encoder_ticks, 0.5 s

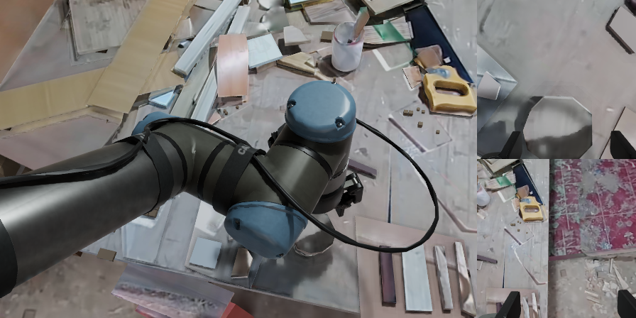R joints -72 -54 -111 -78 84 15, 372 -321 430, 47 2 -88, 1 -100 -2, 88. L joints -106 -91 -130 -50 89 -48, 343 27 75, 0 0 -100, 53 -85 0, 82. Camera 77 -2 767, 44 23 -86, 25 -96 -13
1227,1431,783,1156,3006,2224,88,837,1010,567,1475,3065,1498,82

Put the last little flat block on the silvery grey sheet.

1227,1431,783,1156,3006,2224,88,858,870,743,1440,3077,1925,69
